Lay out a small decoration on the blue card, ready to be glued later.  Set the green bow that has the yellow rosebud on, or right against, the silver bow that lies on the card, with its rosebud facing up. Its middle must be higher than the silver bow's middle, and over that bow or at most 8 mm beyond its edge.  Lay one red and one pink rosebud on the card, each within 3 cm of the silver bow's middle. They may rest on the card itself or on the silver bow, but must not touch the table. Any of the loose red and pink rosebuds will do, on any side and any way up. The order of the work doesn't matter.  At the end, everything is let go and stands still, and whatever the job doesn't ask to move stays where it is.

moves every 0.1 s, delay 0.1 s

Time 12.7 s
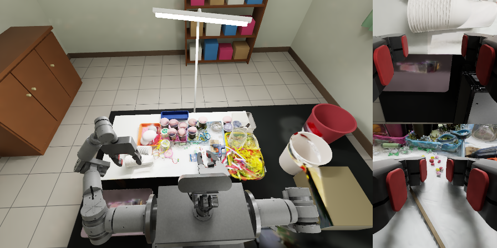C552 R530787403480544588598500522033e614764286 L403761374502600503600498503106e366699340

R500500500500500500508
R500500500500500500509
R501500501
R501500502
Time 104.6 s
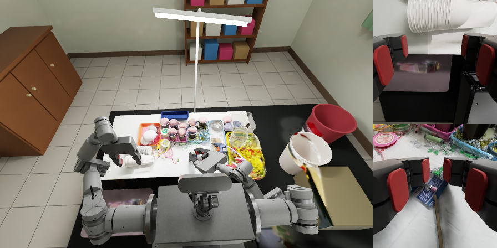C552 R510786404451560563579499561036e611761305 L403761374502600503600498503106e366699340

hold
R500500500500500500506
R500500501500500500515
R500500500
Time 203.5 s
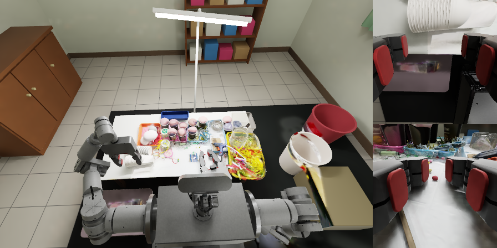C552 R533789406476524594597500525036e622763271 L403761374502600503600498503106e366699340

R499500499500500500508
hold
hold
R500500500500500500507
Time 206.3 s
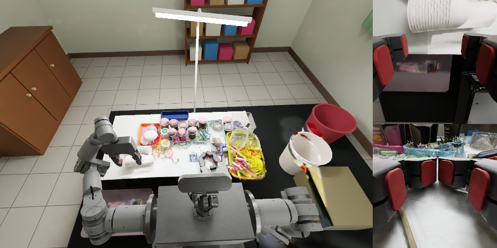C552 R533789406475525594597500525001e622763271 L403761374502600503600498503106e366699340

hold
hold
hold
hold
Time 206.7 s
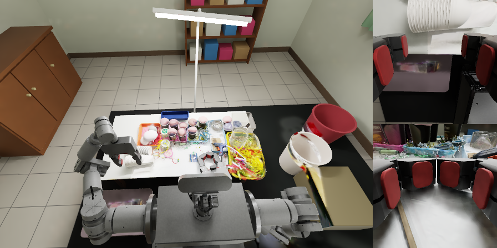C552 R533790406476525594597500525001e622763271 L403761374502600503600498503106e366699340

R500497500
R500493500
R500487501
R500481502
R500488501
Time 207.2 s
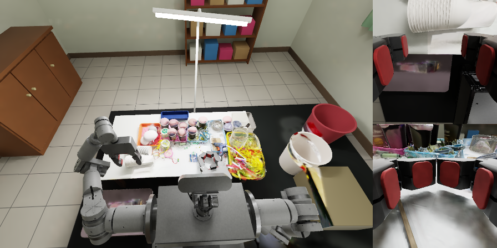C552 R533785406475525594597499525001e622763271 L403761374502600503600498503106e366699340

R500498500
hold
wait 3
R498496507495500499500
R496491514490500498500
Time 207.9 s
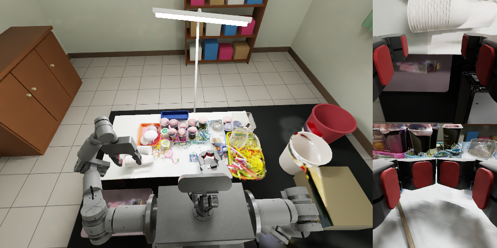C552 R533785407476529593597499525001e619763275 L403761374502600503600498503106e366699340

R493490515485500498514
R491488514483499497507
R491492509485498498505
R491493506488498498500
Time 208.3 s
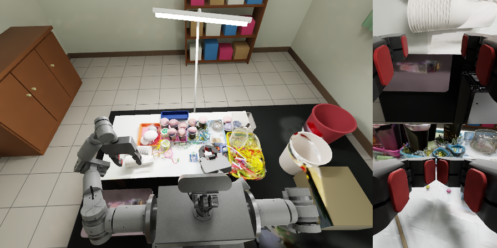C552 R531779414478548585597499526003e605763290 L403761374502600503600498503106e366699340

R491493505489498498500e464489536
R492494505488498498505
R493494504489497498505
R494495502489497497500
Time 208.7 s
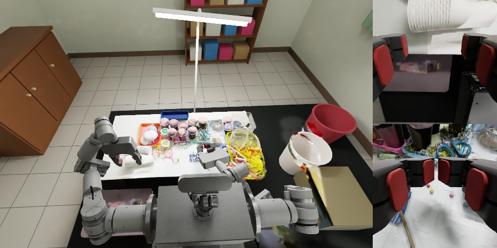C552 R528777416478563575596499529003e591757306 L403761374502600503600498503106e366699340

R494495501489498497500e483476547
R493495500489498498505e489474548
R496496501491498498500
R497497500492498498500
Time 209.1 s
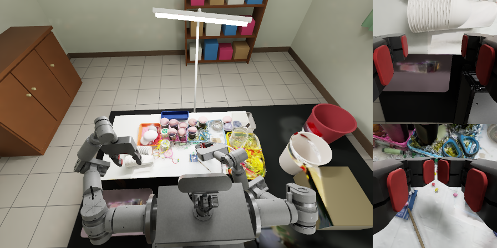C552 R526776417479575563595500532008e584748322 L403761374502600503600498503106e366699340

R497497499493498498500e499480529
R498497499493498498500e503480530
R498498499493498498505
R499498500497499498500
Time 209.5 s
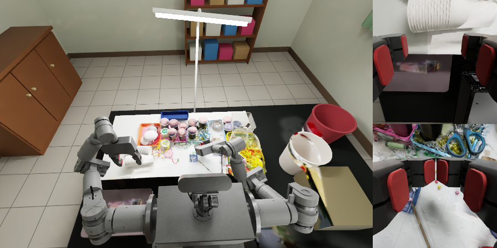C552 R526776416480582554594500534003e582741332 L403761374502600503600498503106e366699340

R499499500500499499505
R499500500500500500505
hold
hold
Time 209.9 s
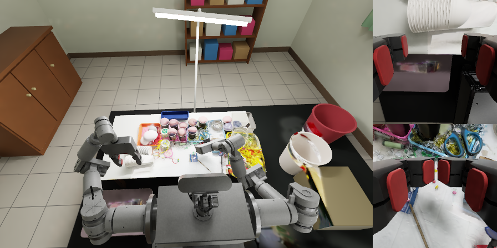C552 R525775416481582554594499535004e581739333 L403761374502600503600498503106e366699340

hold
hold
hold
hold
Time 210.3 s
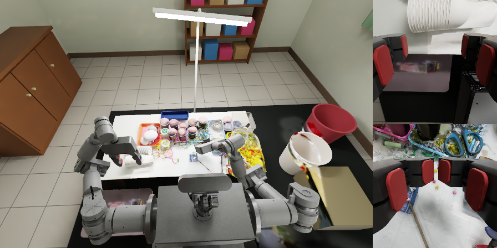C552 R525775416481582554594499535004e581739333 L403761374502600503600498503106e366699340

R495501500500501502540
R489501501500503503540
R486502501500504503540
R486501501500504503540e501497505
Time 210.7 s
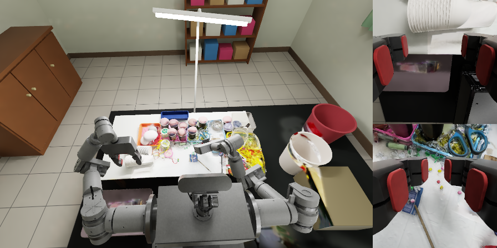C552 R521776416480582554595503531071e580739333 L403761374502600503600498503106e366699340

R493501501499502502537e507496509
R494501501500501502529
R492502501500503502507
R491503501500503502500
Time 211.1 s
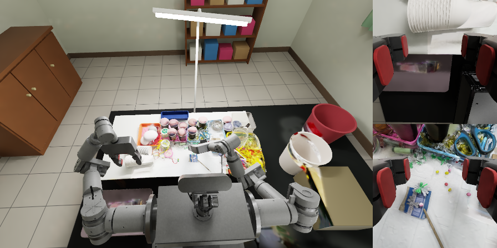C552 R518777416479582554596506527106e580738334 L403761374502600503600498503106e366699340

R492502501500502502500e504498505
R493502500500502502500e506497507
R493502501500502501500
R495502501
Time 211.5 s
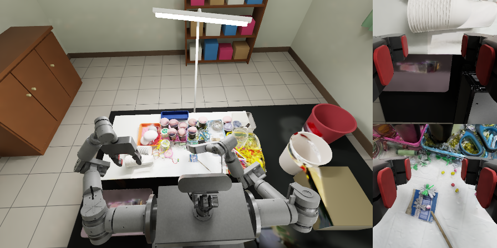C552 R515778416479581554597508524106e580738334 L403761374502600503600498503106e366699340

R496502500500501501500
R495502500500502502500
R496502501e505498505
R496502501500501501500e506497507
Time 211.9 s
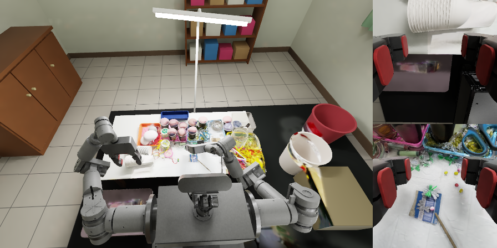C552 R512779416479581555597510522106e580738334 L403761374502600503600498503106e366699340

R496501500
R497501500500501501500
R497502500
R498501501500501501500
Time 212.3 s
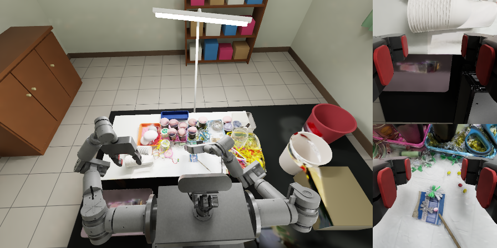C552 R511779416478581555597512521106e581737335 L403761374502600503600498503106e366699340

R498501500
R498501500e504497505
R498501501500501501500e504497506
R497501501
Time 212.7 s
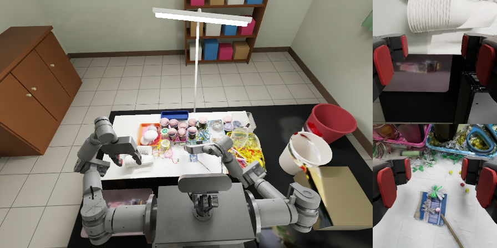C552 R510779416477580555597513521106e581737335 L403761374502600503600498503106e366699340

R498501500
R498501500500501500500
R498501500
R498501500500501501500
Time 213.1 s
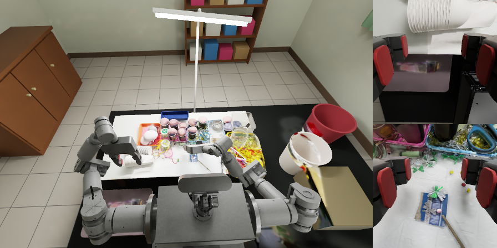C552 R510780417478580555597513519106e582737336 L403761374502600503600498503106e366699340

R497501500
R498501500e503498504
Re504498505
hold
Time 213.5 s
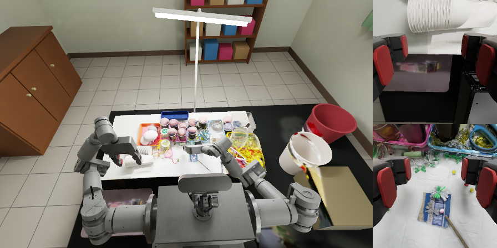C552 R508780416478580555597514519106e582737336 L403761374502600503600498503106e366699340

hold
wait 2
R500505500
R500510500500501500500
R500510499
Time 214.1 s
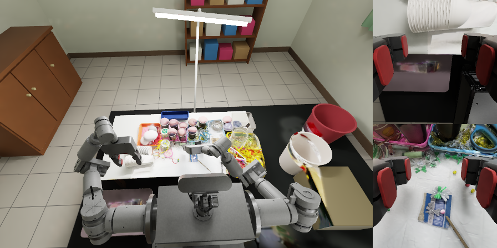C552 R508782416478580555597514518106e582738336 L403761374502600503600498503106e366699340

R500508499
R500505499
R500503499
R500502497
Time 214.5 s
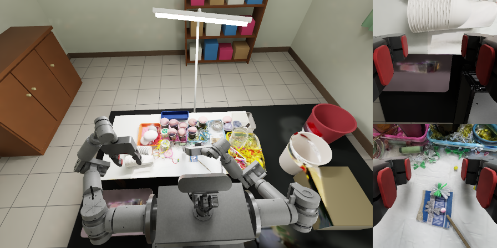C552 R508785415478580555597514518106e583739335 L403761374502600503600498503106e366699340

R500501495e504500503
R500501494e504499503
R500501493
R500500492
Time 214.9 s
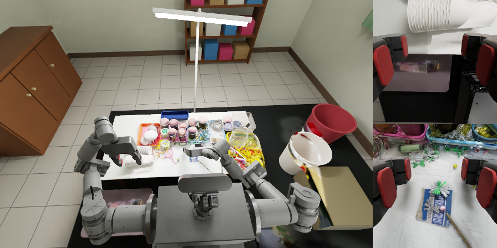C552 R509785414478580556597514518106e584740335 L403761374502600503600498503106e366699340

R500500493
R500500495
R500500495
R501500495
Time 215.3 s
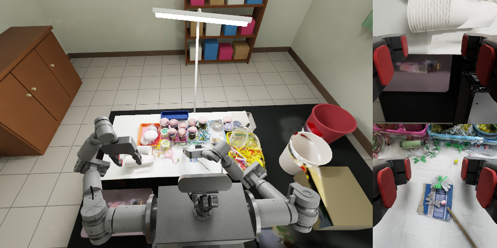C552 R509785411478580556597514518106e584740334 L403761374502600503600498503106e366699340

R501500495
R500500497
R500500497e503498504
R500500496e504498504
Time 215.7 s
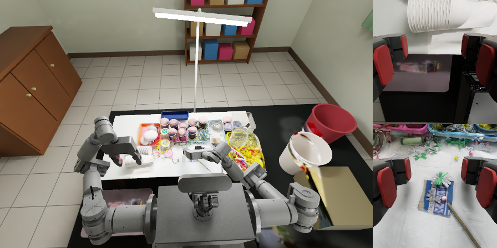C552 R509785410478580556597514518106e584741334 L403761374502600503600498503106e366699340

R500500496
R500500497
R500500498
R500500498
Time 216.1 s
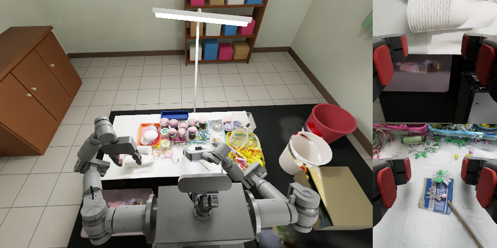C552 R509785409478580556597514518106e585740335 L403761374502600503600498503106e366699340

R501500497
R500500497
R500500498
R500500498
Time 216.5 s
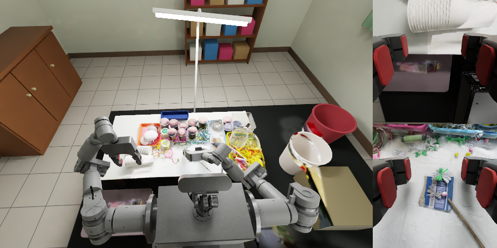C552 R509785407478580556597514518106e585741334 L403761374502600503600498503106e366699340

R500500497
R500500497
R501500498
R501501498e503499504
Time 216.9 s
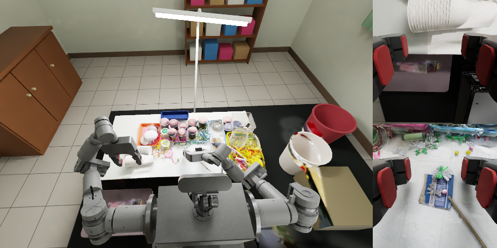C552 R509785406478580556597514518106e585741334 L403761374502600503600498503106e366699340

R500500497e503498504
R500500498
hold
hold
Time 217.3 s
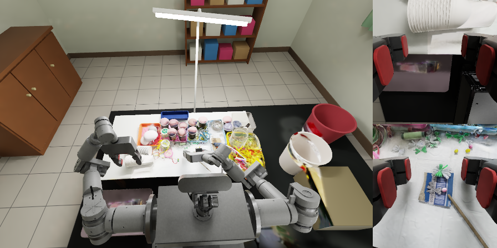C552 R509785406478580556597514518106e587741335 L403761374502600503600498503106e366699340

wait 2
R500497498499496500500
R500494497499492500500
R500494495500487500500
R500495493500483500500
R500496495500485500500
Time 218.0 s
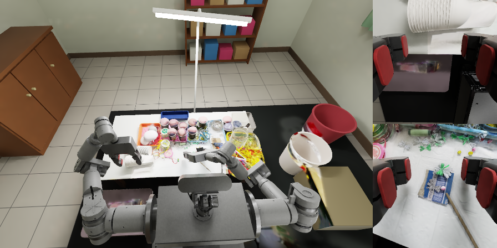C552 R510783403469581550593514535106e592741337 L403761374502600503600498503106e366699340

R500498496500489501500
R500499496500491501500
R501499496500492500500
R500499498500495500500e501503497
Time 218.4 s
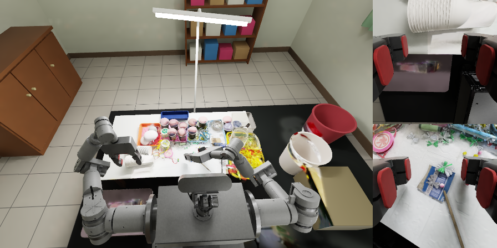C552 R510782401462581545586514548106e599742338 L403761374502600503600498503106e366699340

R500499499500495500500e500503496
R501500498500493500500
R500500497500493500500
R500500497500494500500
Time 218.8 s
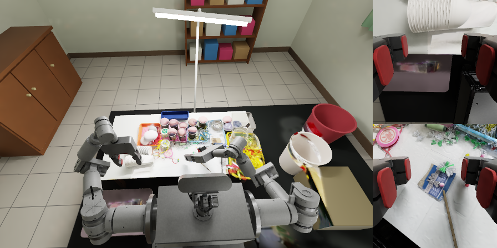C552 R510782401458580542582514556106e601743338 L403761374502600503600498503106e366699340

R500500497500494500500
R501500499500495500500
R501500499500495500500
R501500498500495500500e500502497
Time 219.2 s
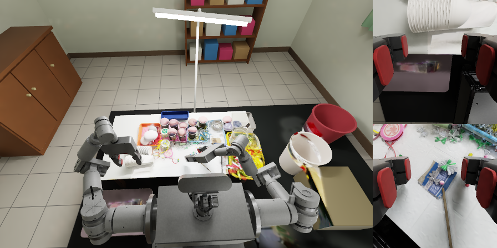C552 R510782399455581538577514562106e603743338 L403761374502600503600498503106e366699340

R501500498500495500500e499502497
R501500498500495500500
R501500497500495500500
R501500498500495500500
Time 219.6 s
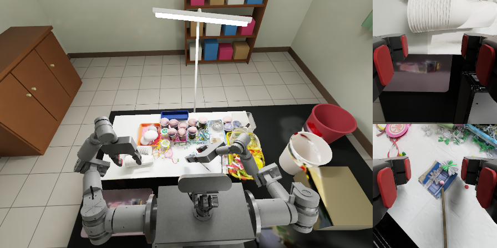C552 R510782399452580535572514568106e605743338 L403761374502600503600498503106e366699340

R501500498500495500500
R501500499500497500500
hold
hold
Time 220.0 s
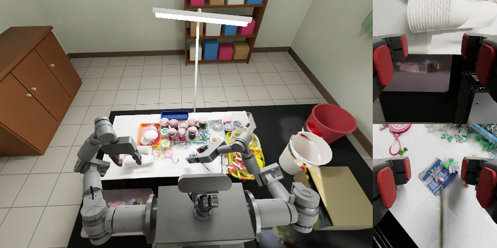C552 R511782398450581532569514571106e606743338 L403761374502600503600498503106e366699340

hold
R501505498500499500500
R503510495500497500500
R504509496
R503506497
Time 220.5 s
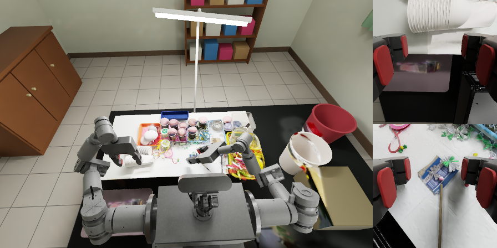C552 R512785397450581531567514573106e608744337 L403761374502600503600498503106e366699340

R503503497
R504502495
R505501494
R505501494
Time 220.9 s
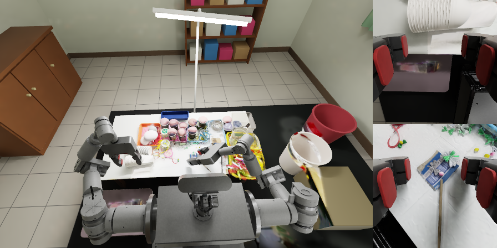C552 R513785396449580531567514573106e610746336 L403761374502600503600498503106e366699340

R506501494
R506500493
R506500493
R506500493
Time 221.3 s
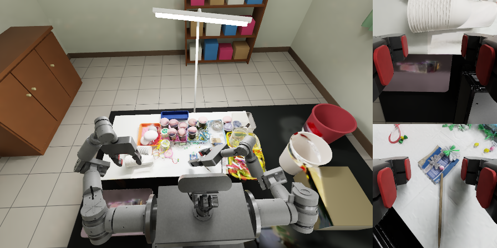C552 R516785393449580531567514573106e612747334 L403761374502600503600498503106e366699340

R506500493
R506500493
R506501493
R505501494
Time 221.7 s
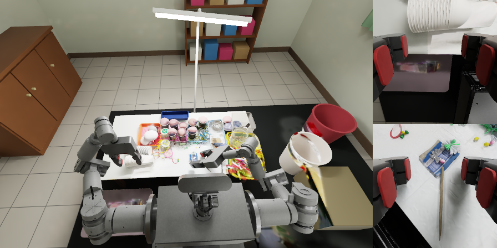C552 R518785390449580531567514573106e613748333 L403761374502600503600498503106e366699340

R504500495
R504500496
R503500498
hold
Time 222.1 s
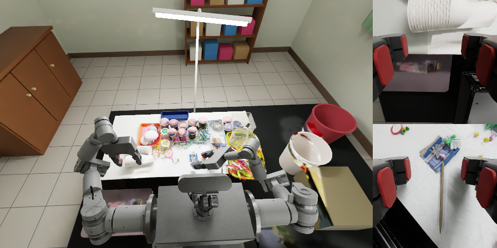C552 R520785389449580531567514573106e614748332 L403761374502600503600498503106e366699340

R499496501
R498493502
R498487502495504502500
R498483502490507505500
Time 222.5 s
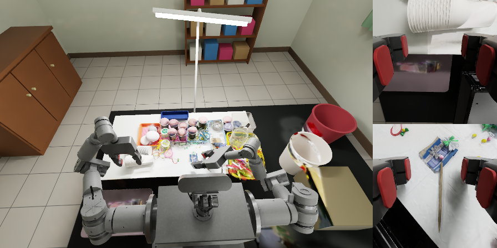C552 R520783389450581530569516571106e613747334 L403761374502600503600498503106e366699340

R499485501488507506500
R500488499487507506500
R500490498487507506500
R501492497487507507500
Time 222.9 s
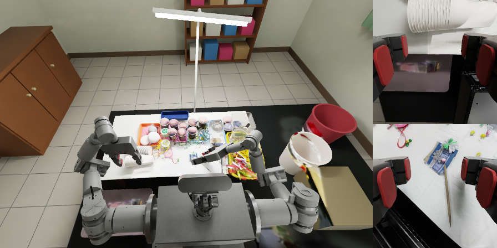C552 R520777390445581520574535558106e610743339 L403761374502600503600498503106e366699340

R502494497488507507500
R502495497488507506500
R502497497488507505500
R502499497490506505500
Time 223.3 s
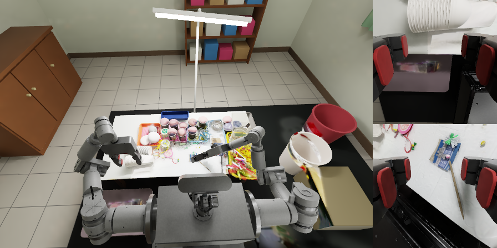C552 R521775388440579511575551542106e609742340 L403761374502600503600498503106e366699340

R502499498492505504500
R503499498492505504500e496501499
R503500498491505504500
R503501499492505504500
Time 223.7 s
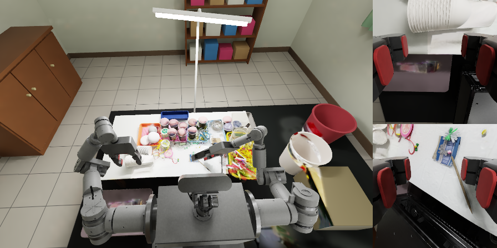C552 R522774388436576506574560529106e609742339 L403761374502600503600498503106e366699340

R502500500493504504500
R502501501492504504500
R502500501492504504500
R501500501495503502500
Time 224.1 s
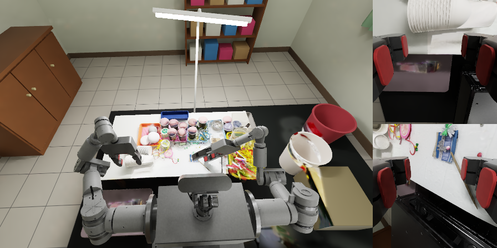C552 R522775387432573501573567517106e609742339 L403761374502600503600498503106e366699340

R501501501496503502500
R501501502496503502500
R501501502495502502500
R501500502495502502500
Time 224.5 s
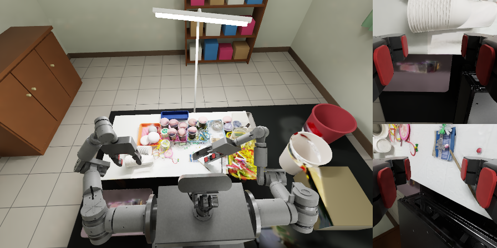C552 R523776388430572498571569510106e610742339 L403761374502600503600498503106e366699340

R501500502496503502500
R501500502496503502500
hold
hold
